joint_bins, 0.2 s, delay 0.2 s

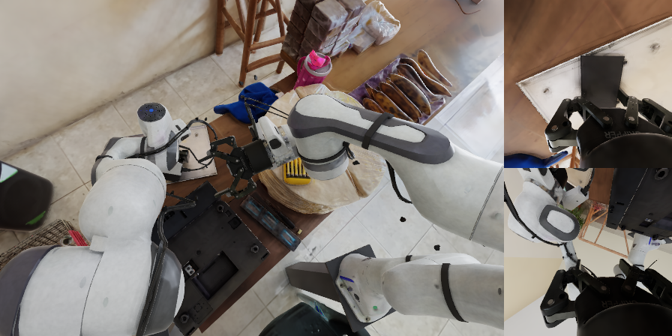R joints -8 -5 38 -135 94 121 -152, 406 63 332, -4 94 -34, -90 -18 -40, 88. L joints -33 41 13 -101 -14 141 12, 615 150 7, 0 0 -100, 44 90 0, 77. Camera 224 100 914, 28 -25 -93, -32 -93 15

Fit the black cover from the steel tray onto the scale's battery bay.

128 128 128 128 128 128 128 255 127 125 129 127 128 126 128 108
